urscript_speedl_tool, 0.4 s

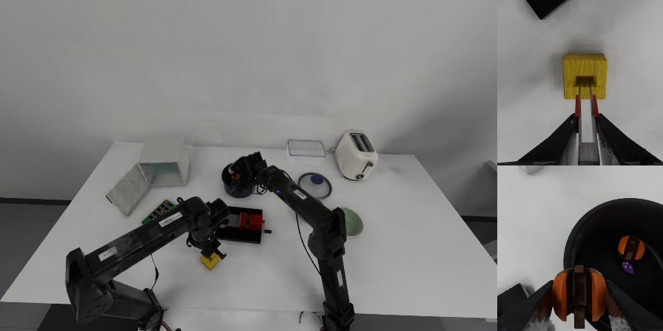R -29 690 543, -51 73 44, 62 -4 78, 39. L -121 704 259, -1 100 -1, 77 0 -64, 17. Camera 824, 2 73 68, 100 -3 0

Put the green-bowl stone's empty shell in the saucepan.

speedl(in_tool([0.036, 0.090, 0.049, -0.31, 0.19, 0.35]), a=5) # right
rq_move(157) # right
speedl(in_tool([0.000, 0.000, 0.037, 0.00, 0.01, 0.00]), a=5) # left
rq_move(216) # left
